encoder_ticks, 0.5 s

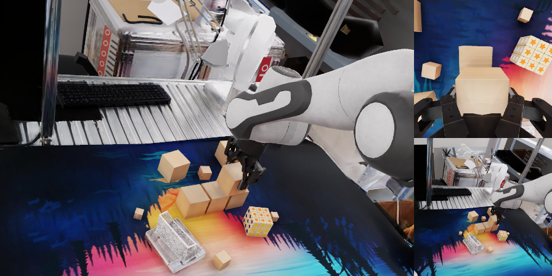R joints -6 32 -5 -105 5 138 24, 641 -113 120, 2 1 -100, -99 -14 -2, 57. Camera -23 490 822, 67 -48 -57, -38 -88 29
1981,2411,1995,850,2100,3618,2319,57

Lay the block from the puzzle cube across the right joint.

1992,2446,1988,907,2094,3581,2350,17
